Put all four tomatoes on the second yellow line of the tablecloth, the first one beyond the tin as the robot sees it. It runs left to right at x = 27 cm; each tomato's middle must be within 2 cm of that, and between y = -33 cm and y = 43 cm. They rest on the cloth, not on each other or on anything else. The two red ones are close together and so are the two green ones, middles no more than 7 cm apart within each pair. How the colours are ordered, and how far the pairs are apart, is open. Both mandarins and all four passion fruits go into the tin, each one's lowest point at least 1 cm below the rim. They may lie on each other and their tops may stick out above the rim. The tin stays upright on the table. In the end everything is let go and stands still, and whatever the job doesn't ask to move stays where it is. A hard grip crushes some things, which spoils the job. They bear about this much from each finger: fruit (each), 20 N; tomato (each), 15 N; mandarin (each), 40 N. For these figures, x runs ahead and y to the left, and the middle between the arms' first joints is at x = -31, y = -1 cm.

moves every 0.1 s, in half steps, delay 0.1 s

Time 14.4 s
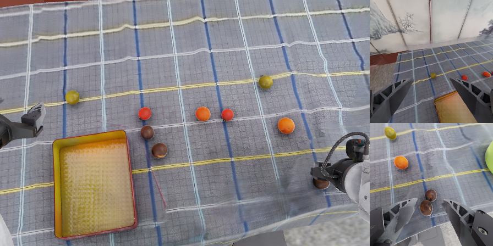C566 R587711313505590542599500488057e613630217 L418666336511559580599502486079e446660221

hold
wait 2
R502508504500500500495
R501514506500500500495
R503532512500500500494
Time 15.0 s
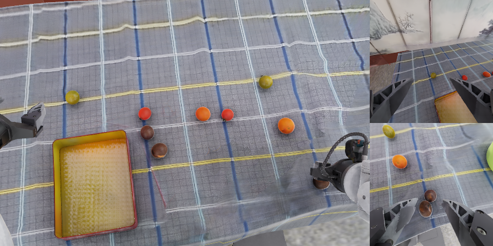C566 R587713314505590542599500488054e613630218 L418666336511559580599502486079e446660221

R502544520500500500494
R502544518498502500494
R500534518500502500494
R499522512500500502494e500504518
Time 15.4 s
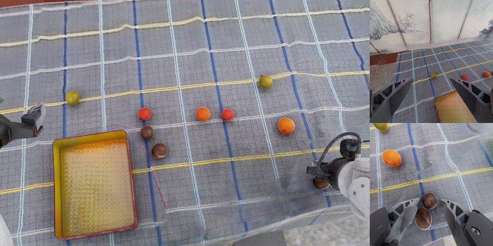C566 R588720317506591542599499487047e612633222 L418666336511559580599502486079e446660221

R499514506500500502494e503500512
R502504504500500500494
R500502500500500500494
R500500500500500500494
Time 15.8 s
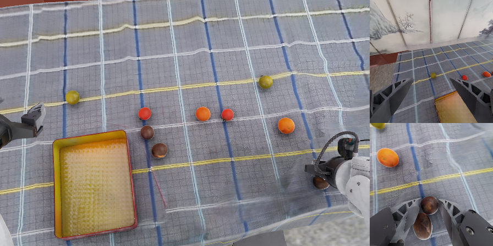C566 R588723318505591542599500487038e612634224 L418666336511559580599502486079e446660221

R500500498500500500494
R500502498500500500494
R500502498500500500495
R500502498498500500495
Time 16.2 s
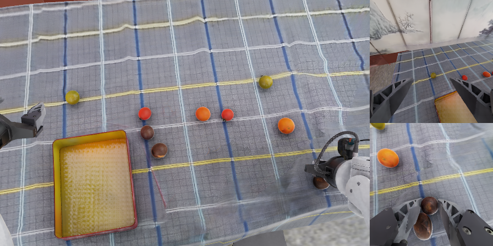C566 R588723319505590542599500487036e612634224 L418666336511559580599502486079e446660221

R500500498498500500507
hold
hold
hold
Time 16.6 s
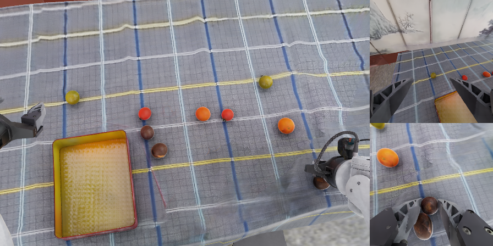C566 R588723318505591542599500487036e612634224 L418666336511559580599502486079e446660221

R498480500
R496460500
R472424501504492500500
R450402497504484498500
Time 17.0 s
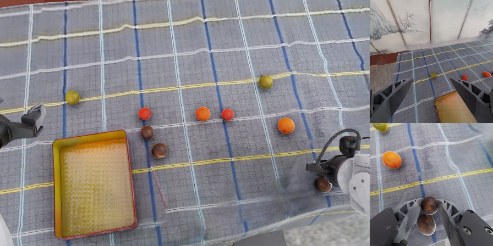C566 R587718318505591541599500488036e612633224 L418666336511559580599502486079e446660221

R409424490506472501500
R377454487506462501500e519484530
R358484477504454502500e517490548
R355490482506448501500
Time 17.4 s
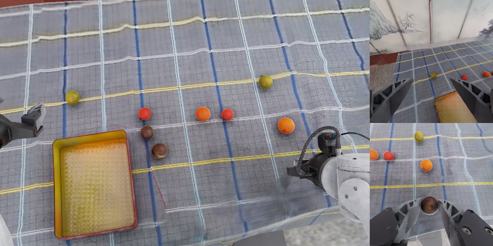C566 R568706315497590543600500509036e615630225 L418666336511559580599502486079e446660221

R353494480506444503500
R351492482506442505500
R353492482508440505500e486520573
R351492484507438507500e481520584
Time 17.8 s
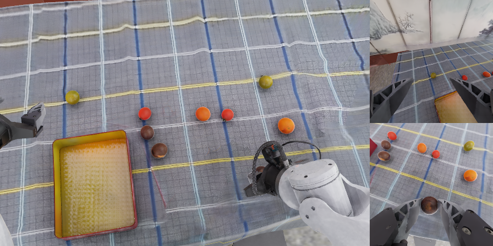C566 R540706310478589541588500547036e613633236 L418666336511559580599502486079e446660221

R359494485506436505500
R359494487506436505500
R357494487507438507500
R357494487505440507500
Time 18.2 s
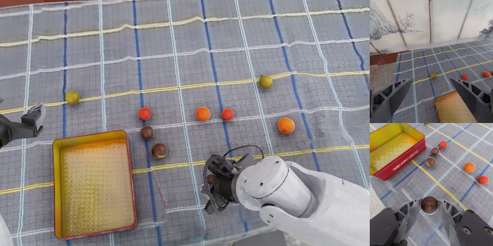C566 R511706305459586529559501581036e606638253 L418666336511559580599502486079e446660221

R359494485506440505500e427504619
R356492489506442505500e414494622
R360492491506446505500
R358492491505450507500
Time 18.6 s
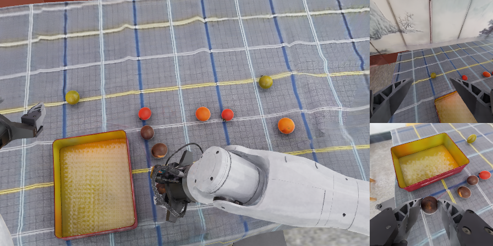C566 R482706299447584510520502598036e591640273 L418666336511559580599502486079e446660221

R370496490504458504500
R382498489504466502500
R416532495504476502500
R446568498502482502500
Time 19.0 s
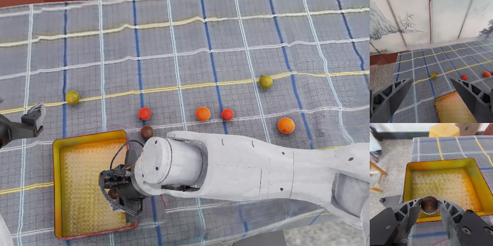C566 R458706296443582495493501600036e571639286 L418666336511559580599502486079e446660221

R480578500500490498500
R492564501
R498540500
R500526496
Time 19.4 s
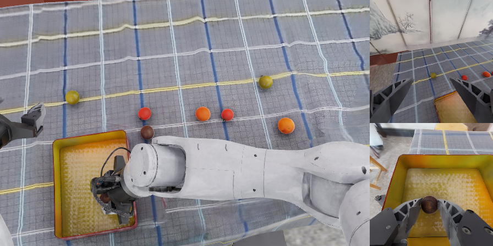C566 R453719297443582492487500599036e562640287 L418666336511559580599502486079e446660221

R498510498
R498504498
hold
hold
